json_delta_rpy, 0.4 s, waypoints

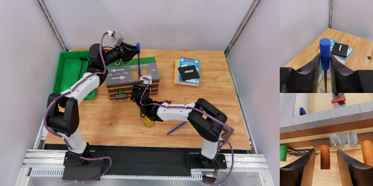R 347 48 115, 92 22 -33, 14 -96 -26, 40. L 447 48 336, 49 -86 15, -87 -50 1, 15. Camera -164 19 960, 51 1 -86, 2 -100 0

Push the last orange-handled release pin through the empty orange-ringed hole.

{"right": {"position": {"x": -0.1, "y": 0.0, "z": -0.1}, "rotation": {"roll": -0.4, "pitch": -0.6, "yaw": 0.5}}, "left": {"position": {"x": 17.5, "y": 7.8, "z": -7.7}, "rotation": {"roll": -0.2, "pitch": 0.2, "yaw": 0.0}, "grip": 0.00}}
